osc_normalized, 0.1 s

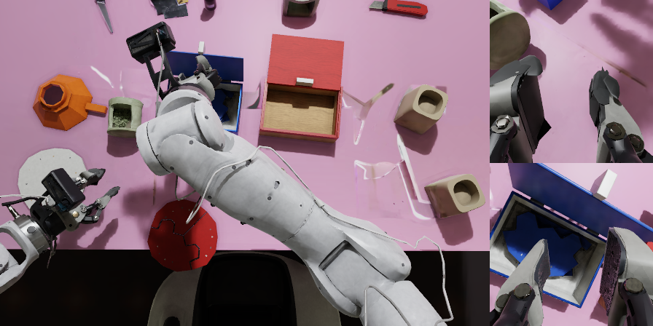R 523 102 190, 68 6 -73, 36 -90 26, 37. L 330 277 93, 64 -65 -41, -75 -65 -13, 30. Camera 229 3 925, 17 0 -98, 2 -100 0

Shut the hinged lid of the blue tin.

[0.020, -0.004, 0.027, 0.080, 0.015, -0.086, 0.36, -0.046, -0.024, -0.011, 0.049, -0.089, -0.048, 0.41]
